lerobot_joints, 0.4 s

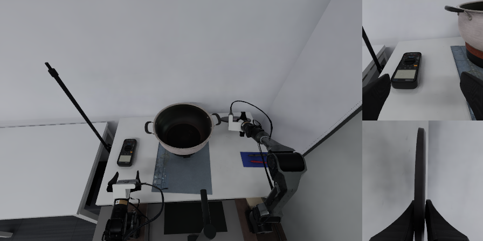R joints -1 104 -65 1 4 -91, 496 -314 139, 79 -4 -61, 61 -2 79, 10. L joints 0 0 1 5 16 -4, 181 308 157, 98 5 -21, 4 -100 -7, 88. Camera -122 44 891, 65 0 -76, -3 -100 -2
{"right_j1.pos": -1.5, "right_j2.pos": 104.0, "right_j3.pos": -64.5, "right_j4.pos": 0.5, "right_j5.pos": 4.0, "right_j6.pos": -90.8, "right_grip.pos": 11, "left_j1.pos": -0.1, "left_j2.pos": 0.4, "left_j3.pos": 0.7, "left_j4.pos": 5.2, "left_j5.pos": 15.6, "left_j6.pos": -4.5, "left_grip.pos": 100}

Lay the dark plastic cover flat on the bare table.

{"right_j1.pos": -2.0, "right_j2.pos": 106.5, "right_j3.pos": -62.0, "right_j4.pos": 1.6, "right_j5.pos": -3.4, "right_j6.pos": -91.3, "right_grip.pos": 0, "left_j1.pos": -0.1, "left_j2.pos": 0.4, "left_j3.pos": 0.7, "left_j4.pos": 5.2, "left_j5.pos": 15.6, "left_j6.pos": -4.5, "left_grip.pos": 100}
